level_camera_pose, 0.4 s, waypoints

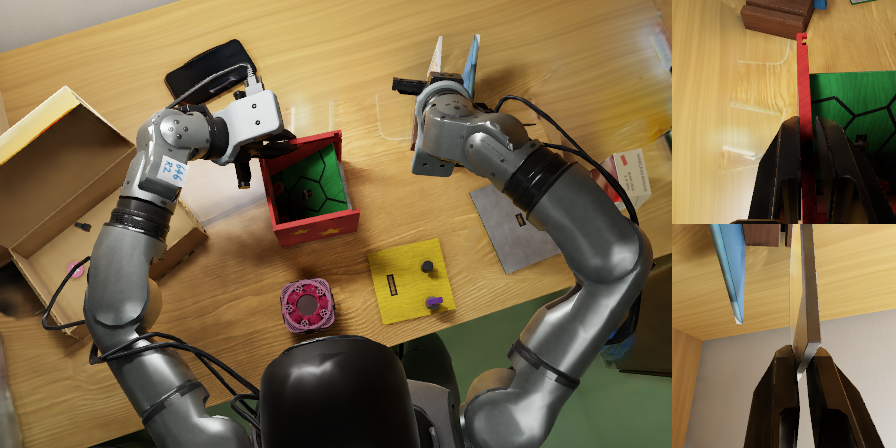R 126 759 323, 6 79 60, -100 0 9, 4. L -61 807 265, 75 64 17, 21 1 -98, 7. Camera 942, 0 98 19, 100 0 0
R531690331506579560400500509004 L485702316575564517521501402007

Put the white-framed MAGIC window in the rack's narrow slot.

R534691333507579561401500512000 L484703316574565516522500402000
